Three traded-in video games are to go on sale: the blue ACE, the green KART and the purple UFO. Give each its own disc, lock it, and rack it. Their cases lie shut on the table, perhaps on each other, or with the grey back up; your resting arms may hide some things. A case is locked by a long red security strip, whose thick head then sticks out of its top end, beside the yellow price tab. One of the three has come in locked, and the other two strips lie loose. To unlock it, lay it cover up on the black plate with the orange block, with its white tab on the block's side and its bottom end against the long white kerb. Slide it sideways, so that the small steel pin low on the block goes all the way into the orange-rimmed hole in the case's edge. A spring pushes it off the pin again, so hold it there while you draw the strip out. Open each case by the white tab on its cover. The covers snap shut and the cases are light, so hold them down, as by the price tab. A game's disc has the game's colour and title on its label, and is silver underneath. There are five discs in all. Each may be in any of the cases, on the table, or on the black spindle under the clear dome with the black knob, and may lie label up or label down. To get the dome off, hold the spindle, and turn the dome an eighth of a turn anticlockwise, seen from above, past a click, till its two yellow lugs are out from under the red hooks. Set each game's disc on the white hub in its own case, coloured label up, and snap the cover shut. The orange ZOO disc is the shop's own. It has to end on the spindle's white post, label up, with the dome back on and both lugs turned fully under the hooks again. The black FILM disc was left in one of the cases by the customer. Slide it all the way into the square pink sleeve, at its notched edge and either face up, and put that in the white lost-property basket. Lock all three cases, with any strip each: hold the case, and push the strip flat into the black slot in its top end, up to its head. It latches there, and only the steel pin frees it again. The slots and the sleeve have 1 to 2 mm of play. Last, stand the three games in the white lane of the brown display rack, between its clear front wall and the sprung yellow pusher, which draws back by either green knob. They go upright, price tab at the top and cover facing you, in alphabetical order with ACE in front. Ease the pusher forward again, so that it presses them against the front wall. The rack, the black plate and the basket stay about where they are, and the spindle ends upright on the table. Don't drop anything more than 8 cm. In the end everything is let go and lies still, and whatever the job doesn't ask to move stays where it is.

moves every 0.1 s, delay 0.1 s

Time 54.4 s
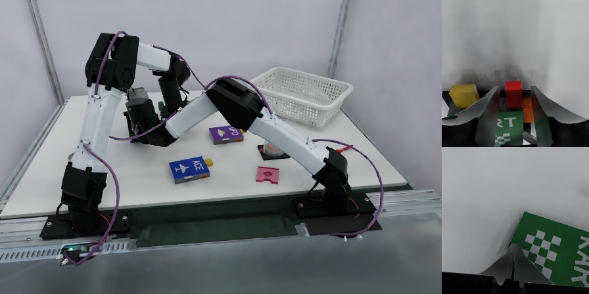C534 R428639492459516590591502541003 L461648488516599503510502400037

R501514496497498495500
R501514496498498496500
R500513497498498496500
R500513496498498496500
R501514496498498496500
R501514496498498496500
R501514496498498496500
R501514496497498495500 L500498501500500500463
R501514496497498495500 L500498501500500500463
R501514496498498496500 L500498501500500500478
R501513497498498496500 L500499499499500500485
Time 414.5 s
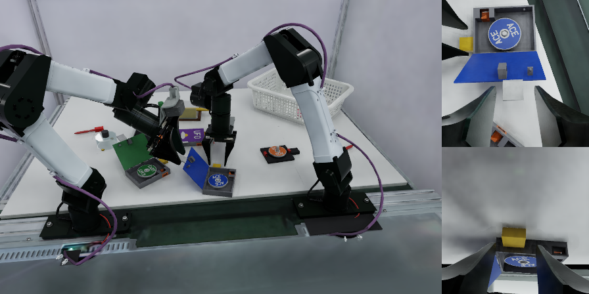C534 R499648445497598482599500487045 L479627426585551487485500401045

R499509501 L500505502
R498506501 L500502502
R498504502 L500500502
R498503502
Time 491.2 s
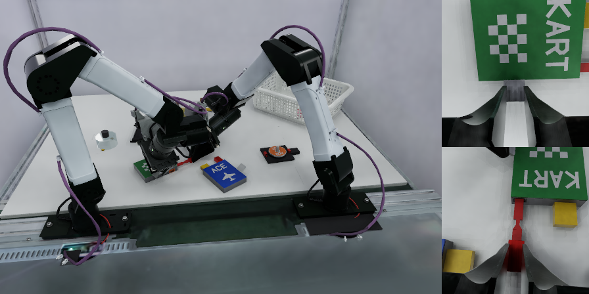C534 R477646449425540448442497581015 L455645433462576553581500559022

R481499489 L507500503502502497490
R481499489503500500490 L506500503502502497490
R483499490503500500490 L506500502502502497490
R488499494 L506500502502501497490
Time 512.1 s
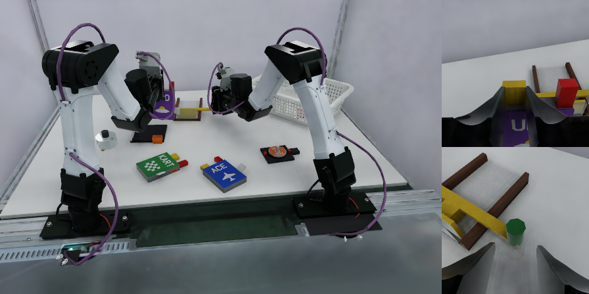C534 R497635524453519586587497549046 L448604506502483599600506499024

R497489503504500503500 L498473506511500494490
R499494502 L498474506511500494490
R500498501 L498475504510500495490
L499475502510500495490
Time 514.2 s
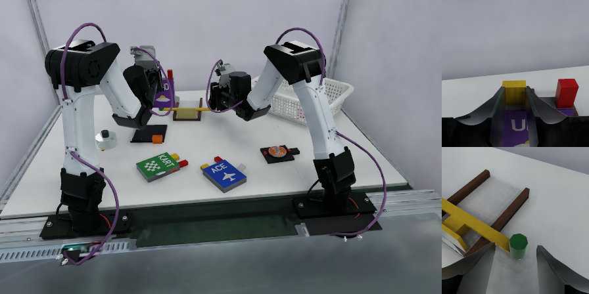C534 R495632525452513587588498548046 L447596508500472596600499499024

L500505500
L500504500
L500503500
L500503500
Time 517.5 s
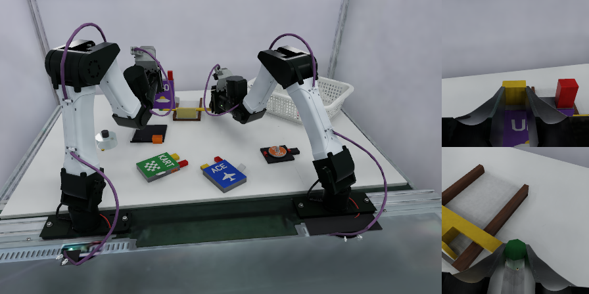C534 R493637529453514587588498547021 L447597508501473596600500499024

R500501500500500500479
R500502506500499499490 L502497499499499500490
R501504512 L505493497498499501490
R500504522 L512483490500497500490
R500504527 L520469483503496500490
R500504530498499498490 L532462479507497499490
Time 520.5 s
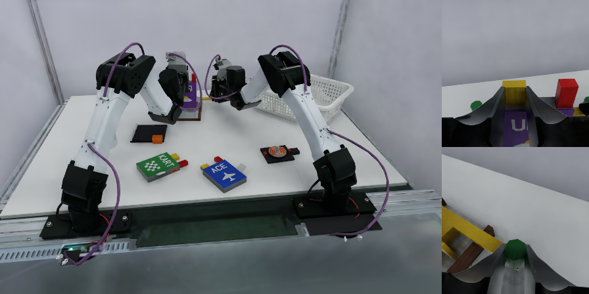C534 R493637553452514587588499548021 L464611538499474596600502501024

L503487505508502497490
L502488505507502497490
L502491505506502497490
L502493505505502498490
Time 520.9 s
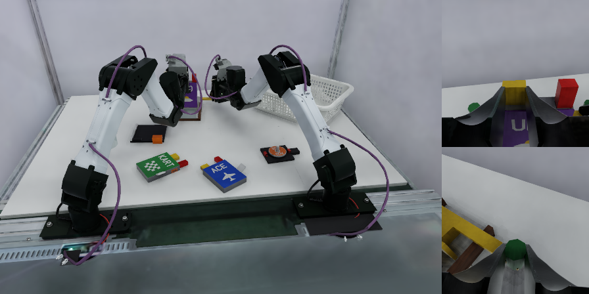C534 R493637553452514587588499548021 L465611539499470596600501501024

L503493504504502498490
L503493504503502499490
L502494503503502499490
L503494503502502499490
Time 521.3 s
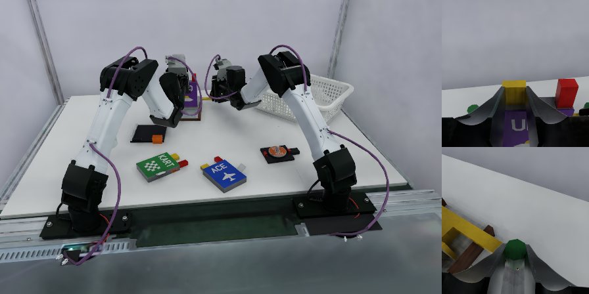C534 R493637553452514587588499548021 L464611539499469595600500501024

L503493503502502499490
L502494503502502499490
L502494503
L502494502
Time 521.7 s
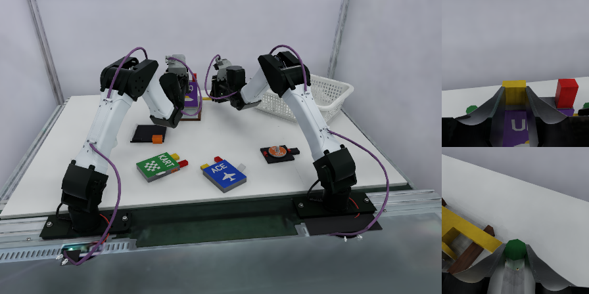C534 R493637553452514587588499548021 L465611539499468595600500501024

L502494501
L502496500
L501497500
L500498500
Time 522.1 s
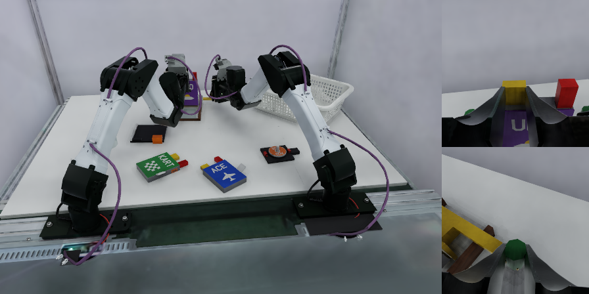C534 R493637553452514587588499548021 L465610540500467594600499499024

hold
hold
L500498500
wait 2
L500503500
L500506500499500500490
L500508500
L500511500498500501490
L499514499
L500516499497500501490
L500517499497500501490
L500515499
L499513499
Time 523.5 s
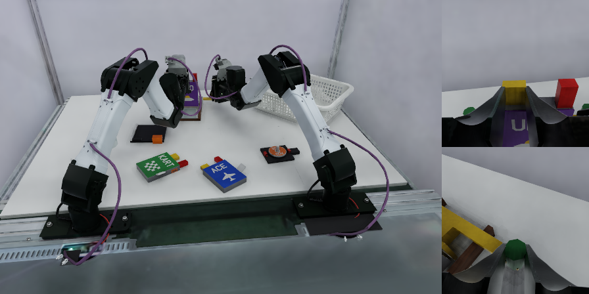C534 R493637553452514587588499548021 L465611540500468595600499499024

L499511499
L499510498
L499510498
L499510498
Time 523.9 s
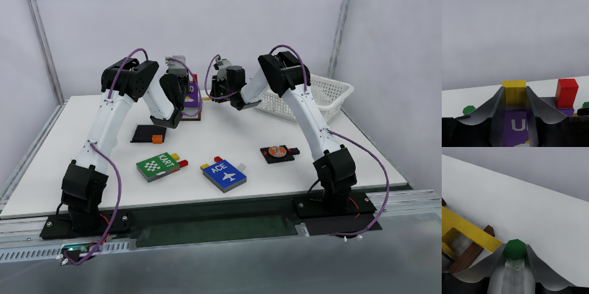C534 R493637553452514587588499548021 L465612540500468595600499499024

L499509498
L499506498
L500502499
L500500499
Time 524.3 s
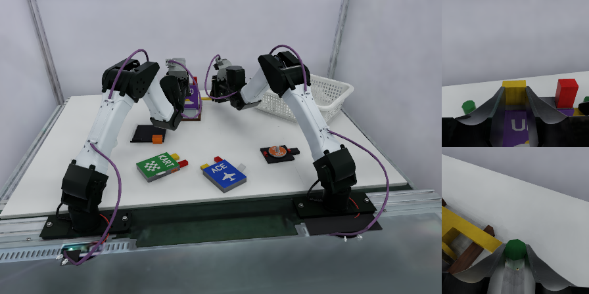C534 R493637553452514587588499548021 L465614540501470595600500499024

hold
L499500499500500500523
L499500500500500501523
L500500500500500501521
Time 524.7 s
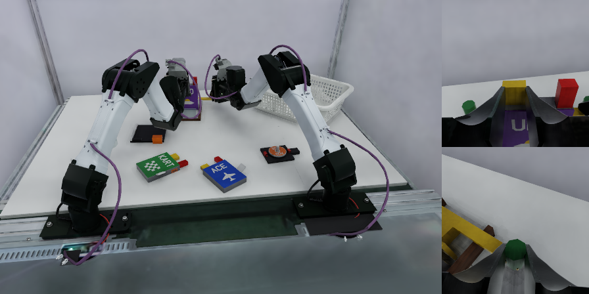C534 R493637553453514587588499548021 L465614540501469595600499499034

hold
L500502501
L500503501
L500502501
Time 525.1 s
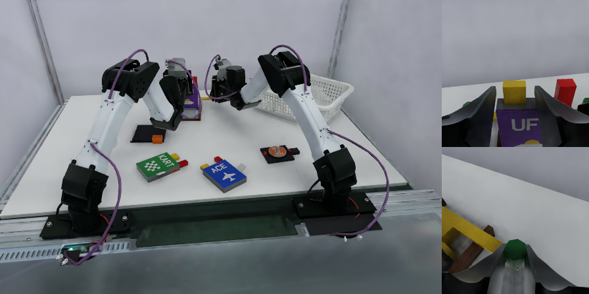C534 R493637553453514587588499548021 L465614539501469595600499499045

L500494500500499500500
L500485500502499499500
L500475492503499499500
L500465485503498498500
L498460471504498498500
L498453462507498497500
L504465462501500501500
L508480467495502504500
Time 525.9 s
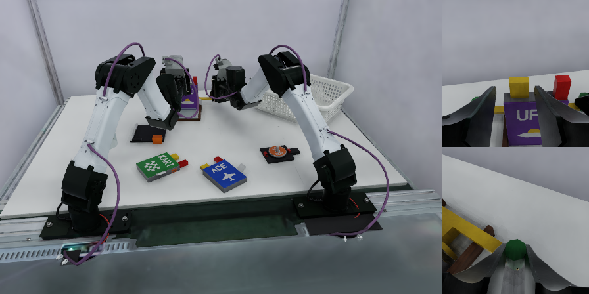C534 R493637553453514587588499548021 L464609532501470595600500499045

L508491472488504509500
L507498475484505512500
L507503474481506514500
L508507473479507515500
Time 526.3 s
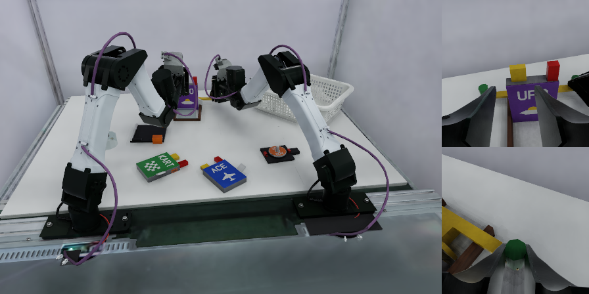C534 R493637553453514587588499548021 L464607523506479598600506496045

L509513471478508515500
L509517470477509515500
L508519470477509515500
L508521469477509515500
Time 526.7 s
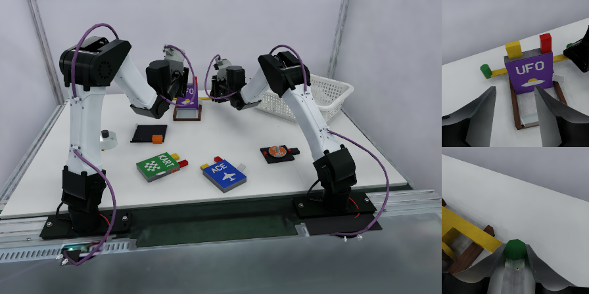C534 R493637553453514587588499548021 L465609515513499599598517487045

L507521469478509515500
L506521467478509515500
L505522466478509514500
L504521465478509514500
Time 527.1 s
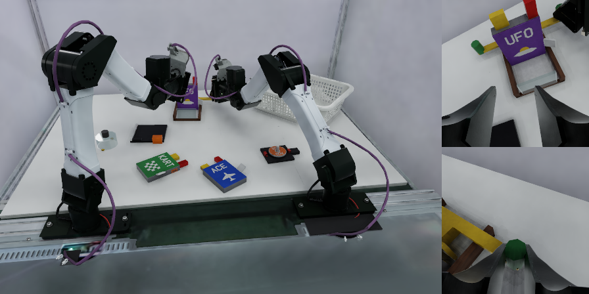C534 R493637553453514587588499548021 L465613508520520596594525475045

L504520464478509514500
L504518464478509514500
L505515465478509513500
L505510467479510512500
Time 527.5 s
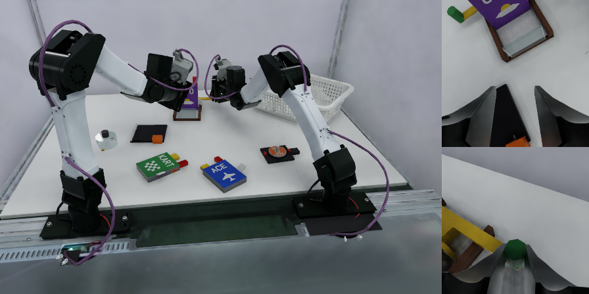C534 R493637553453514587588499548021 L465621498523543587588529462045

L504508466478510512500
L503508464478510512500
L504510462477510513500
L504511459476511513500
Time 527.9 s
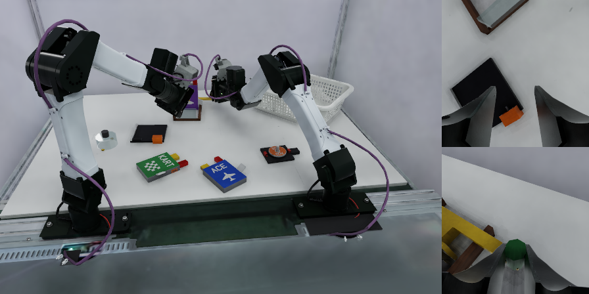C534 R493637553453514587588499548021 L466626490524563574581529449045

L503513458475511513500
L501516458473511513500
L500522457472511514500
L500526456470511514500
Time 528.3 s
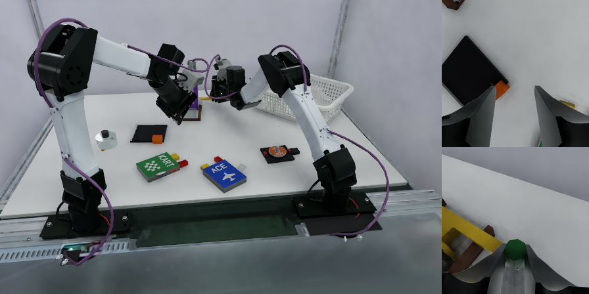C534 R493637553453514587588499548021 L467628481523579557573524436045

L500528453470511514500
L500524455471510513500
L500516464478508510500
L500513469481507509500
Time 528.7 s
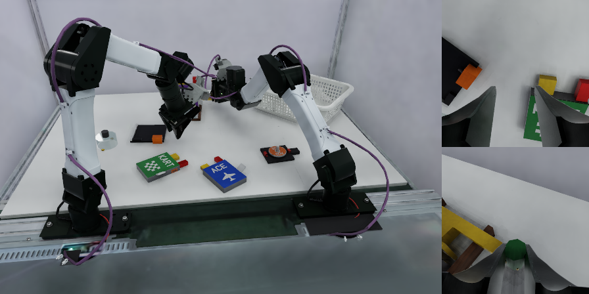C534 R493637553453514587588499548021 L467637470517593533565514426045

L500511474484506508500
L501510477486506507500
L502510479487505506500
L501507482489505505500
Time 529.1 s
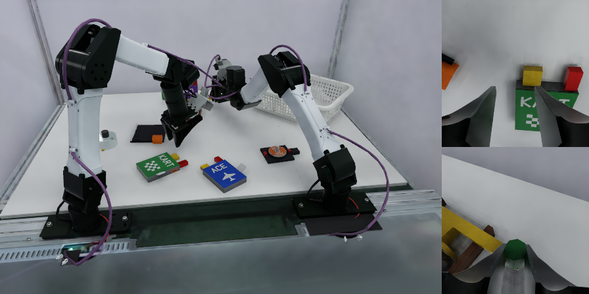C534 R493637553453514587588499548021 L467641465512597519562507422045

L501505486491504504500
L501505487493504504500
L501506487493504504500
L502506487493504504500
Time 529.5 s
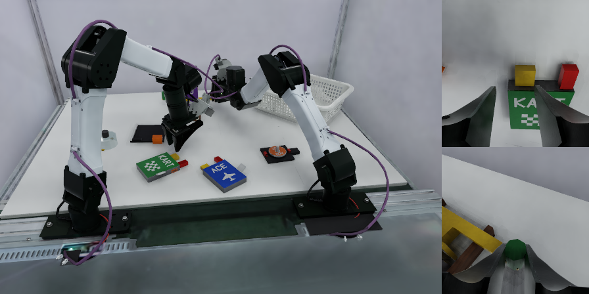C534 R493637553453514587588499548021 L467644462511599513560504420045

L501504489494504503500
L501501490495503503500
L501498492496503502500
L501498493496503502500
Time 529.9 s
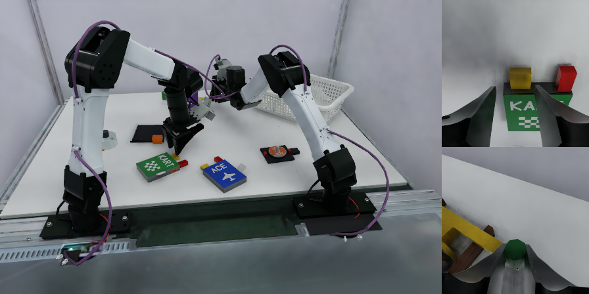C534 R493637553453514587588499548021 L468646461510599510559502420045

L501498493496503502500
L501498493497502502500
L500498493497502502500
L500499494498501502500
L499499497
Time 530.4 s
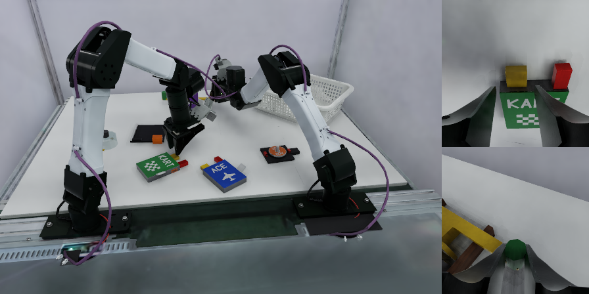C534 R493637553453514587588499548021 L468645459509599507558501419045

hold
hold
hold
hold
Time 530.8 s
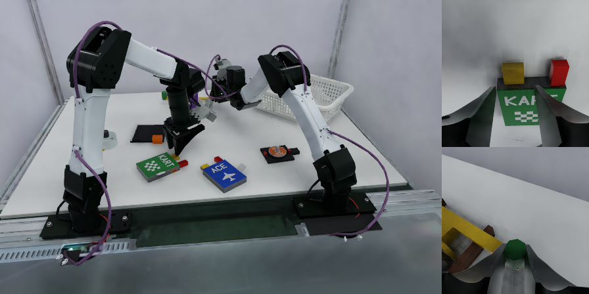C534 R493637553453514587588499548021 L468645459508600506558500418045

L500505502
L501509503
L501512504502500500500
L502512505
L501511504
L499513502
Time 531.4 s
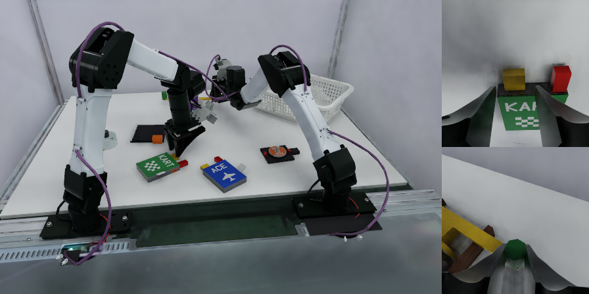C534 R493637553453514587588499548021 L468647459508600506558500418045

L498515499
L498515499500500501500
L498511500
L498508501
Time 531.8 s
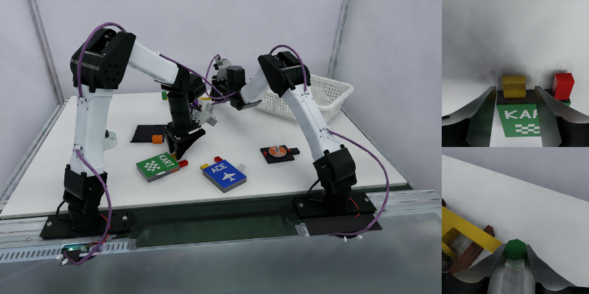C534 R493637553453514587588499548021 L468650459508600506558500418045

L499505501
L499504501
L499504501
L499504501
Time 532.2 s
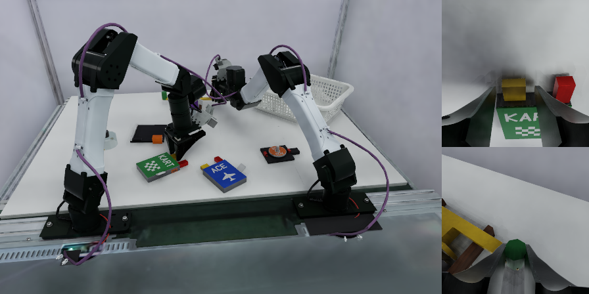C534 R493637553453514587588499548021 L468650459508600506558500418045

L498504500
L498503499
L498501500
hold
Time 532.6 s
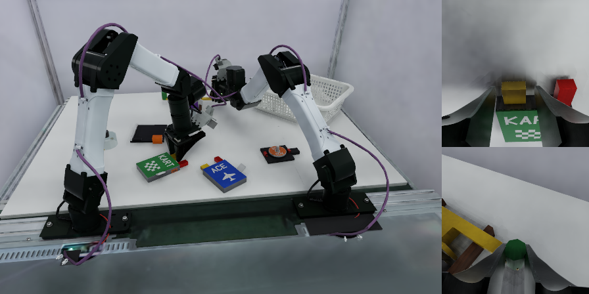C534 R493637553453514587588499548021 L468651459508600506558500418045

hold
L499500500501500500460
L499500500500500500460
L500500500500500499468
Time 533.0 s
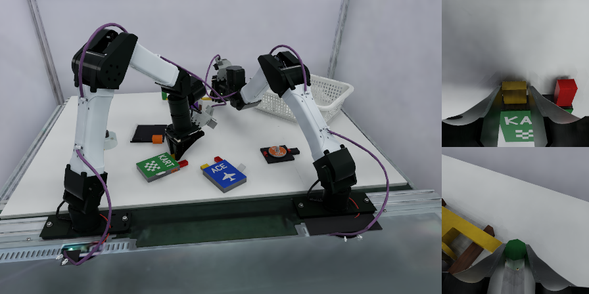C534 R493637553453514587588499548021 L468651459508600506557500418028

L499500501500500500477
L499500501500500500477
L499500501500500500477
L497493498499500501490
L495486495498500501490
L496475499502499501490
L496463504505498500490
L498452511512496497490
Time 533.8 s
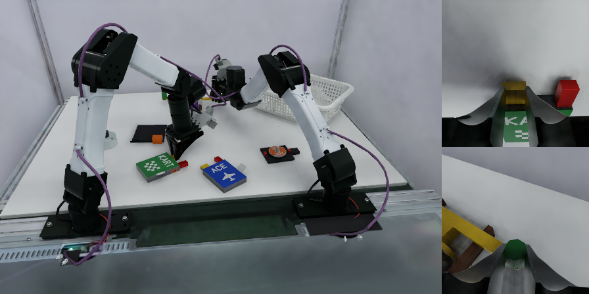C534 R493637553453514587588499548021 L468651459508600506557501418023

L502444519519494494490
L503443522522493492490
L502448522524492492490
L501456520523491492490
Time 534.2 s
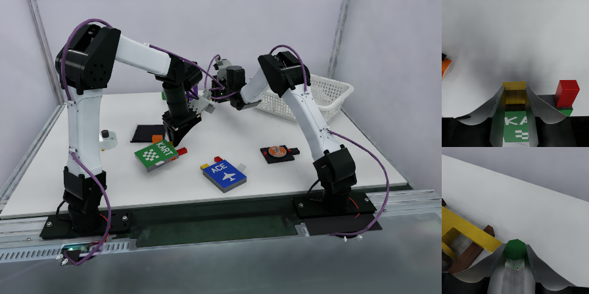C534 R493637553453514587588499548021 L468638463511597521559510420024

L500461518522490492490
L502462520523490491490
L504460522524490489490
L505459523525490488490
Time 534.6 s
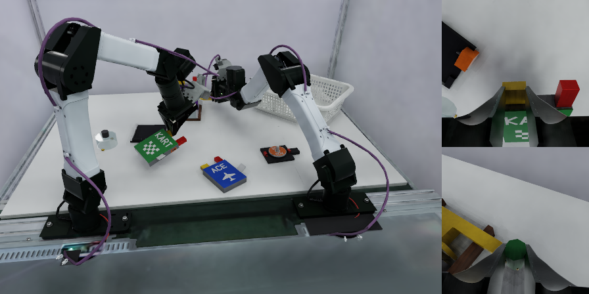C534 R493637553453514587588499548021 L466630467514591539565521427024

L506457525526490488490
L506457526526490487490
L506457526526489486490
L506456526526489485490
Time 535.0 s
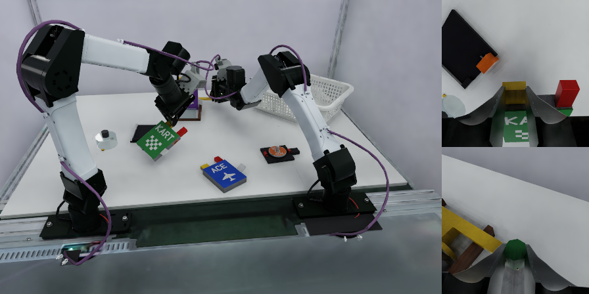C534 R493637553453514587588499548021 L466623471517581557572529437024

L506454527527489485490
L506453527527489484490
L506452527528489484490
L505451527528488483490
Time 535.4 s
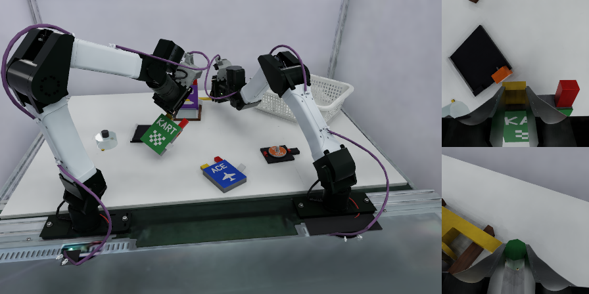C534 R493637553453514587588499548021 L466618475519567571579533448024

L505449527528488482490
L505448528528489481490
L504446527528489480490
L503446527529489479490
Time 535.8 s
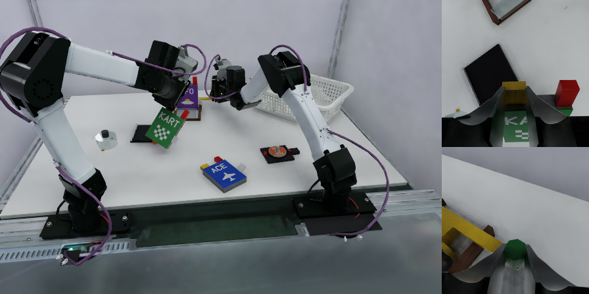C534 R493637553453514587588499548021 L466613481518552584585534461024

L502444527529488479490
L501443527529488478490
L500442527529488477490
L499445527528489477490
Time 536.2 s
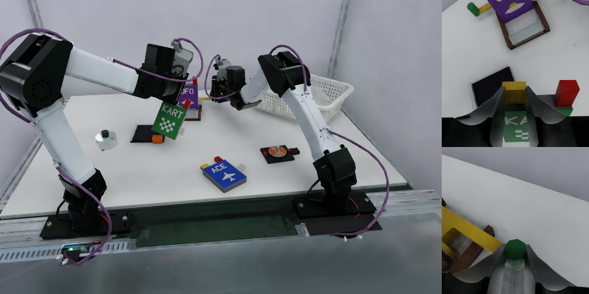C534 R493637553453514587588499548021 L466606486515533593592530474024

L497450527527489478490
L496454527526489478490
L495454527527490478490
L494455528526490477490
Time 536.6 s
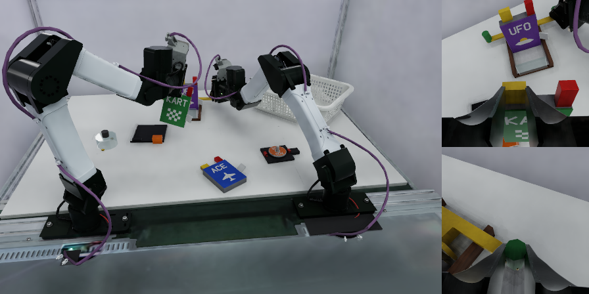C534 R493637553453514587588499548021 L466600492511514598597521486024

L494455528526491477490
L496459529523493479490
L497462531521494481490
L499465535517496485490
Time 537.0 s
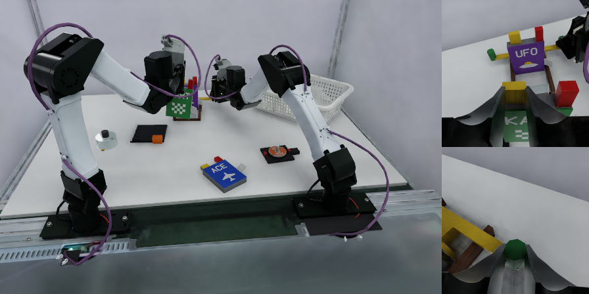C534 R493637553453514587588499548021 L466599499505500600599512495024

L501465539515498487490
L501465541513499489490
L501467541512500490490
L502469541511502491490
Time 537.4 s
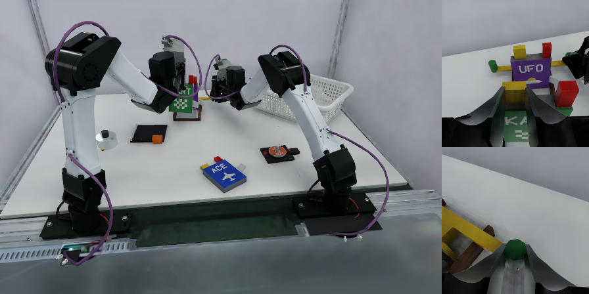C534 R493637553453514587588499548021 L464599510500496600600508501024

L504470541510503492490
L504472540510503492490
L505475539510503492490
L504486533510503493490
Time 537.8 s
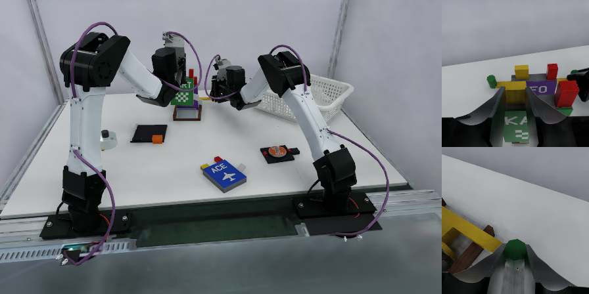C534 R493637553453514587588499548021 L464599521499493600600505502024

L504495529509502493490
L503499522510502493490
L503493518511502493490
L503485514513503492490
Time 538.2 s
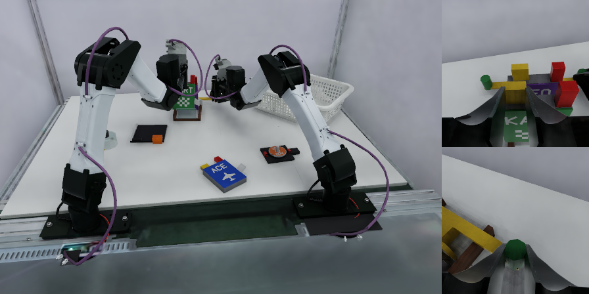C534 R493637553453514587588499548021 L464609528499496600600506502024

L503476513514502492490
L502475512513502492490
L502478511511502493490
L502481510510502493490
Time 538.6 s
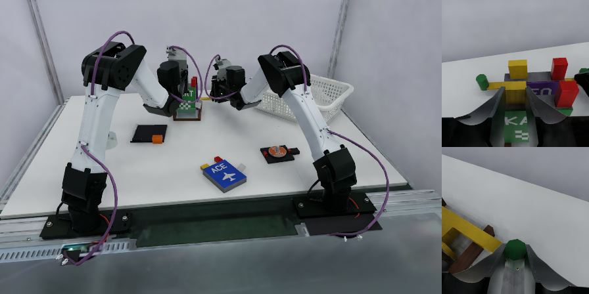C534 R493637553453514587588499548021 L464612530499492600600505502024

L502484510509502494490
L502487510508502494490
L502489510507502495490
L502490510506502495490
